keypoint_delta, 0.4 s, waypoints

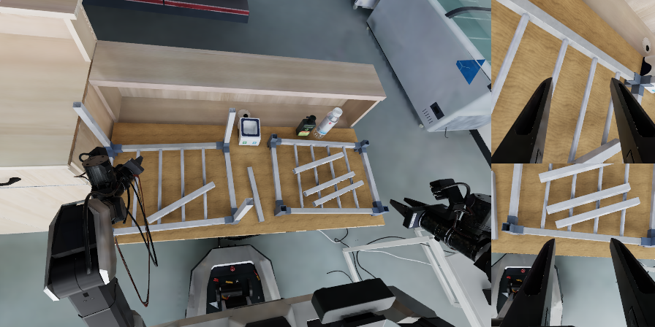R 519 518 166, -10 71 69, 99 0 15, 43. L -230 724 317, 10 57 82, 73 -60 33, 44. Camera 947, 16 89 42, 98 -18 0

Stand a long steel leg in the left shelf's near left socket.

R500500500495500500504500501 L545518496509527484540543445
